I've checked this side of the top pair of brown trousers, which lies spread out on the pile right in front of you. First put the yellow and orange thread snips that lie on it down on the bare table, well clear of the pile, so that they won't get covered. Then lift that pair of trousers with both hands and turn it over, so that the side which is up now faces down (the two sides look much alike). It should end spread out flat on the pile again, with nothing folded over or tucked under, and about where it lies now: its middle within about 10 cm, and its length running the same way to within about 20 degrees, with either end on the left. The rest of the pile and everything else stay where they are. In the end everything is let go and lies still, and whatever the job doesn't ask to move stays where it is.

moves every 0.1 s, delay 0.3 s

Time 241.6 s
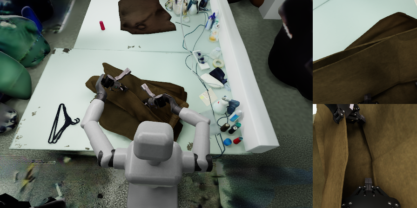C561 R472797425440570538569522569000e575739353 L446789452541585534564500423000e404732350

R501503499
R501503499
R501503499
R501503499
R501503499
R501503499
R501503499 L499498495
R501503499 L499497490
R501503499 L499494482499499500500
R501502500 L501492476498498500500
R501502500 L501490474498498500500
L502489474499498501500
L502489474
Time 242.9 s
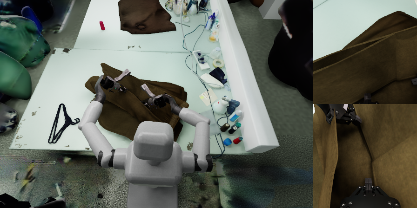C561 R472798425440570538569522569000e575739353 L445788446539585535566500425000e400733346

L503489474499499500500
L502490474
L504490475499498500500
L505492474
L507493474499499501500
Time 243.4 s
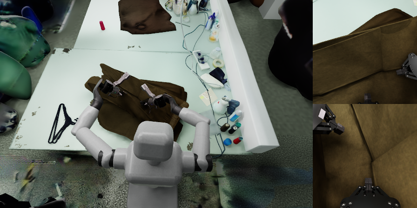C561 R472798425440570538569522569000e575739353 L444784434536587534569500427000e393734339

L506494473499498501500
L508493473499498500500
L504495473499499502500
L503494475500499503500
L504494475500499502500
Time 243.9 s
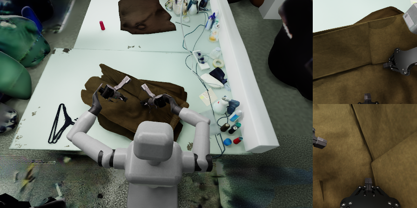C561 R472798425440570538569522569000e575739353 L447781422534588534572499431000e388734331

L504495474499499501500
L503497478
L502498482499501501500
L502499487e495488495
L502498492
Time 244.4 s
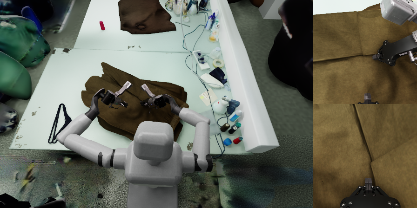C561 R472798425440570538569522569000e575739353 L448780408530590533575500433000e381725325

L501496497
L502497499
L502497500
L502497500
L502497500
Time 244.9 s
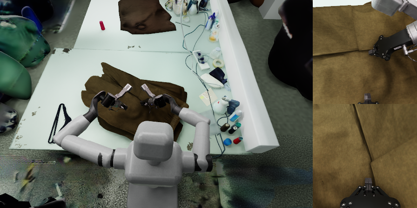C561 R472798425440570538569522569000e575739353 L448781404529590532574500433000e379722323

L502497500
L502498500
L502499500
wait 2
L488493494505506501500
L476488488509512502500
L456481479515518504500
L447477474519523504500
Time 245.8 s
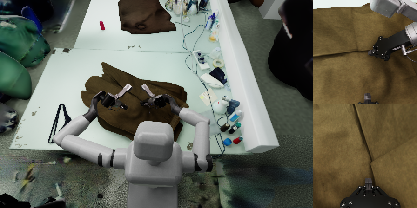C561 R472798425440570538569522569000e575739353 L448780404531589533573500431000e378720320

L442482467520524506540
L446490464521523507540
L455502461523520509540
L462508462525518510536
L470514459525517509523
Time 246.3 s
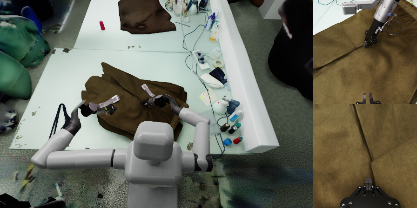C561 R472798425440570538569522569000e575739353 L426769392542577548536535413027e374703288

L471517460525517509512
L474521462524517508500
L475522467525516508500
L481529475523512507500
L485536479522508505500e490516516
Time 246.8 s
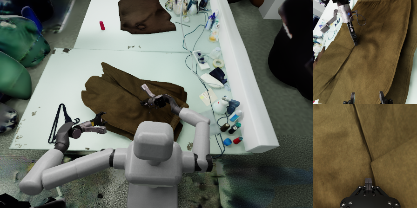C561 R472798425440570538569522569000e575739353 L412774374551556566497577437062e380692268

L491533487517505503500e487512526
L495531489510505503500
L497521494506503503500
L498513497504502502500
L498506499
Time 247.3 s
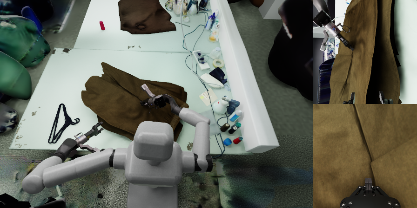C561 R472798425440570538569522569000e575739353 L406786366557537573482593468062e378697270

L498503500
hold
hold
hold
L504501506506500501500
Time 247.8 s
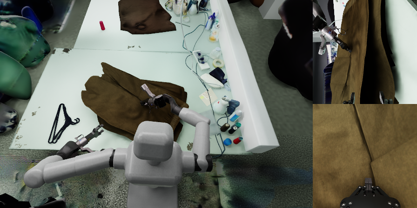C561 R472798425440570538569522569000e575739353 L406790364559534574479594473062e376701276

L509503511511500502500
L515505515515501502500
L517505518518501502500
L518505519512501501500e494513539
L518505518504501500500e497508529
L517504517502501500500
L516502518
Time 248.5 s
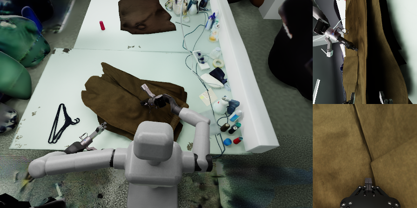C561 R472798425440570538569522569000e575739353 L412791373557516580476597497062e373706287

L513501515502501500500
L512498513
L509498509
L506497506
L504497504501500500460
